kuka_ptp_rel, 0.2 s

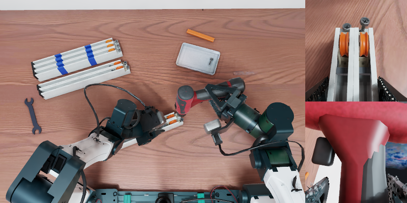R joints 4 50 23 18 -44 -104, 283 -121 246, 67 73 -12, -2 18 98, 61. L joints -30 90 24 19 31 27, 246 24 44, 28 -72 -63, -93 -37 0, 42. Camera 21 10 900, 34 4 -94, 1 -100 -4

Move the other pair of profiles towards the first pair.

R: PTP_REL {A1 0.06, A2 0.91, A3 -1.77, A4 2.72, A5 0.14, A6 -0.13}
R: GRIP(19.7)
L: GRIP(0.0)
